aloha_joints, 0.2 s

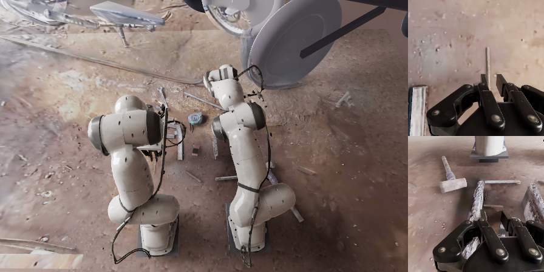R joints 19 60 -22 -67 8 64 -9, 489 -205 129, -85 -14 -50, -12 99 -9, 34. L joints -1 20 7 -142 1 136 7, 340 269 37, -44 1 -90, 6 100 -1, 24. Camera -164 11 1269, 46 -2 -89, -4 -100 1
[-0.024, 0.347, 0.124, -2.485, 0.024, 2.376, 0.124, 0.28, 0.330, 1.046, -0.385, -1.162, 0.143, 1.119, -0.165, 0.38]

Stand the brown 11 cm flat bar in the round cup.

[-0.024, 0.347, 0.124, -2.485, 0.024, 2.376, 0.124, 0.27, 0.332, 1.044, -0.383, -1.193, 0.161, 1.166, -0.147, 0.00]
